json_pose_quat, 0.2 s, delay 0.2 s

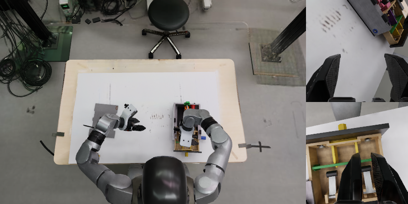R 193 -114 92, -51 11 -85, 20 98 0, 12. L 274 83 129, 5 -75 -66, -67 -52 54, 55. Camera 65 38 1115, 31 -1 -95, -1 -100 1
{"right": {"position": [0.193, -0.114, 0.092], "rotation": [0.272, -0.097, -0.957, -0.029], "gripper": 0.012}, "left": {"position": [0.274, 0.083, 0.129], "rotation": [0.376, 0.855, -0.314, 0.170], "gripper": 0.055}}

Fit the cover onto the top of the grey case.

{"right": {"position": [0.179, -0.133, 0.104], "rotation": [0.276, -0.186, -0.939, -0.086]}, "left": {"position": [0.280, 0.123, 0.122], "rotation": [0.312, 0.881, -0.266, 0.236], "gripper": 0.056}}
